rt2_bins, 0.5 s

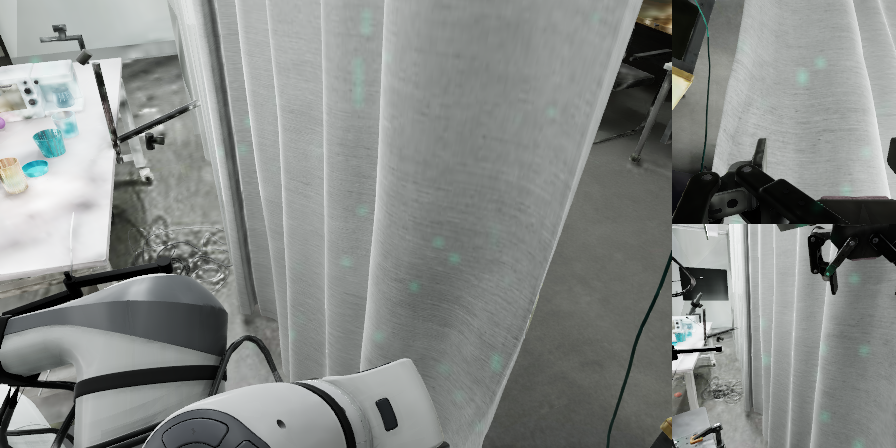R 401 -289 528, 58 27 -77, -45 89 -3, 86. Camera 201 -496 1027, 42 66 -62, 84 -54 0

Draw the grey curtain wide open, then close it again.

0 163 95 132 141 110 138 0
